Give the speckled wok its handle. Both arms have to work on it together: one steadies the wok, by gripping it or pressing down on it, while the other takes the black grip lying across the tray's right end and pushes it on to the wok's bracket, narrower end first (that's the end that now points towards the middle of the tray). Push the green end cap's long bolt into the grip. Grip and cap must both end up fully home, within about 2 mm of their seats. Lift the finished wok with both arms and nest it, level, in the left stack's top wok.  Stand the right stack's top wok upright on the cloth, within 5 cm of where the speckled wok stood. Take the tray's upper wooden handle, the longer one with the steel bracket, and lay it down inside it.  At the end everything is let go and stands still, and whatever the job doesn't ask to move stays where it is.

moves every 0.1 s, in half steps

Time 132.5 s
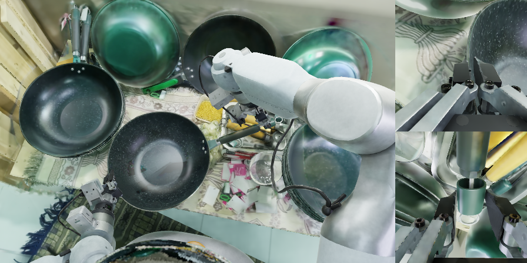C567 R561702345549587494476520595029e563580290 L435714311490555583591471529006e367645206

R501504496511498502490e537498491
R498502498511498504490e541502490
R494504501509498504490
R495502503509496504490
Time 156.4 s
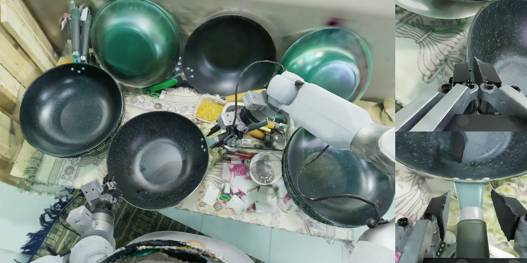C567 R513711334435573481471499596039e598610280 L435714311490555583591472530006e367645206

R502502500500500498464
R502500498500500500474
R500500502500500500478
R500500502500500500478
R500500502500500500478
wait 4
R508494498500502500490 L507494503
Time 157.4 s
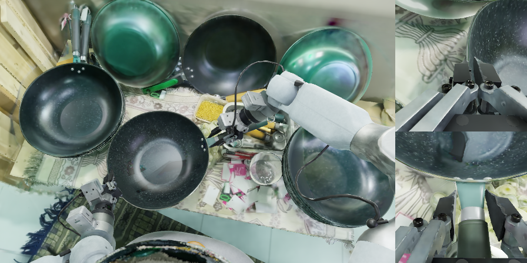C567 R513711334435574481471499596031e598610279 L435714311490555583591472530006e367645206

R515488495500504500490 L511490506500504498496
R527482493500506500490 L522484510500506498496
R533478493502508500490 L527476515502506500496
R530476496502508502490 L525474515504506499495
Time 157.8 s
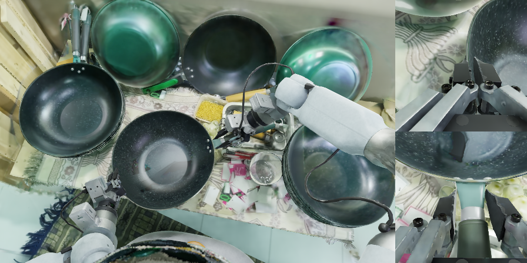C567 R518709332435574483475500597031e602608276 L439712313494556583592472526006e367646208

R524478497 L521476514
R515486501 L512482510
R505490503 L504486507
R498492502 L499490506
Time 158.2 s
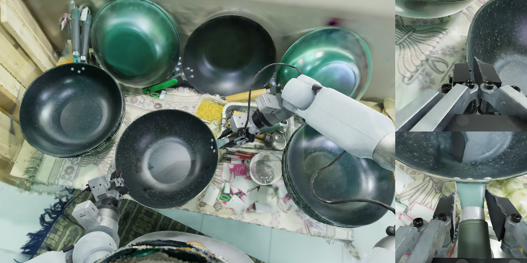C567 R521707331434574484476500597031e605607274 L442711313495556583593472524006e368648208

R500492502 L499490506
R500494502 L499488506
R498494502 L497490505
R498496502 L497492505
L499494504
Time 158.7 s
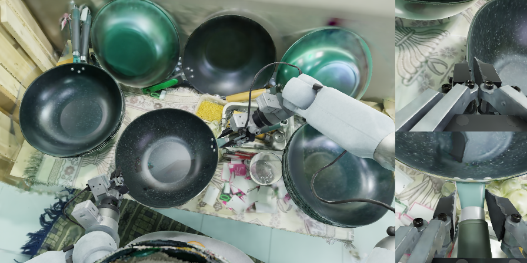C567 R521707332434574485476499597031e605606273 L442710314495555583593471525006e368648208

L498496502
L498496502
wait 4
R508492498500506500490 L505490513500506500496
R514484499500510500490 L509482525500510500496
R520474500500514500490 L514472538500514500496
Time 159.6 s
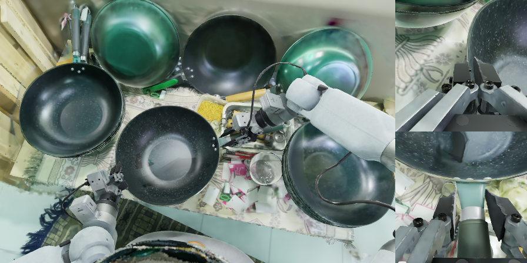C567 R522704332433573488481499598031e608604271 L442708317499555583593471520006e365645212

R523470502500516498490 L517470544498516500496
R518454507500520500490 L512452561500520502496
R512442510500522500490 L507440574500524502496
R495428515502522500490 L492426581502524502496e469414549
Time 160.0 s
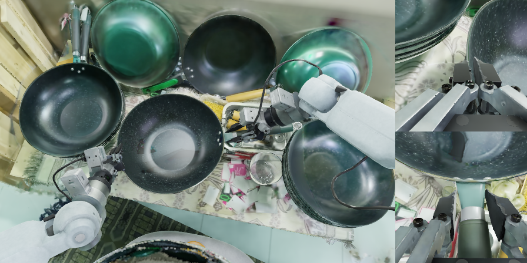C567 R525694333432573497496501600031e613599264 L444697330511556582595471507006e360635223

R479422518502520500490 L479420580502522502496e480428510
R460424522502518500490 L462424575502518502496
R448426525502516500490 L451426573502516502495
R425434525502512500490 L429438563500510500495
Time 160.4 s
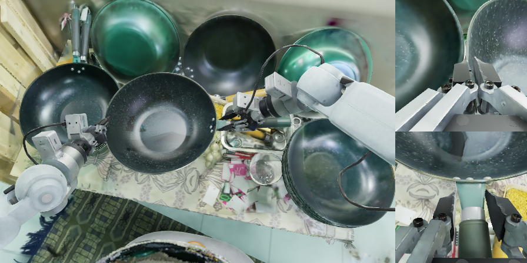C567 R517680337433574506510501600031e613592262 L437682346522555580596472493006e358629219

R409442526502508502490 L411446556500508500495
R394456523 L394462543
R384464523502502500490 L385472537500502500495
R378476522 L380484532
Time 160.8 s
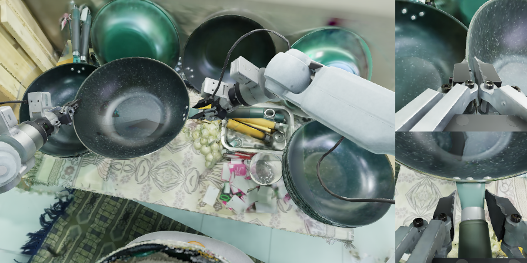C567 R496672343433574509514500599031e604590271 L416674355525555580595472489006e360631211

R378482522e434508560 L377488528e495468487
R378494520e428514559 L378500524e491454494
R376502521 L376508524
R377512518 L378518520
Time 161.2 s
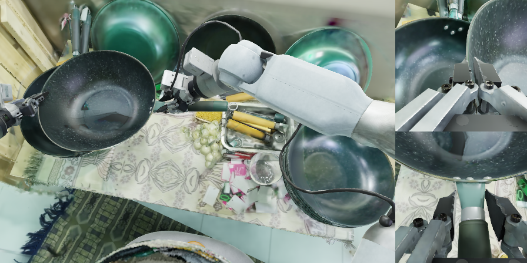C567 R472671348433574510514500599031e589592283 L392673360525555580595473489006e359626210

R379518518 L380524520e489464516
R395536515 L393542517e487458527
R407550514 L407554516
R429556510 L427562510
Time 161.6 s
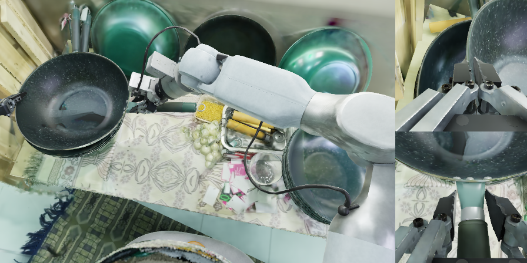C567 R452679351433574510514500599031e574598291 L372681364525555580596473489006e358620215

R441556510 L440562508
R460550506 L460556506
R474544503 L474548501
R488536500 L488540500
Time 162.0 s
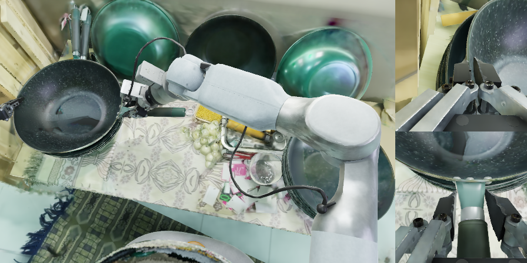C567 R446689352433574509514500599031e566605294 L365691365525555580595472489006e357619220

R492532500e498536502 L494536499e496488521
R496522499e504532499 L496524499
R495516495 L497516496
R495506497 L497508496
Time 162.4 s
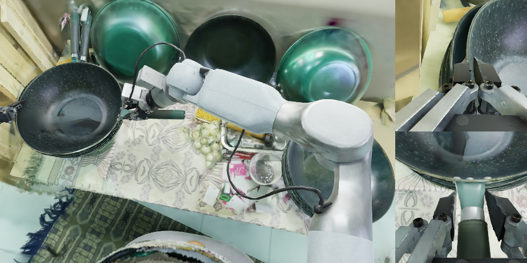C567 R446692352433574510514500599031e566609294 L365695365525555580596473489006e356617222

R495504497 L497504496
R495504497 L497504496
R495504497 L497504496
R495504497 L498504498
R497502496 L498504498
R497502496
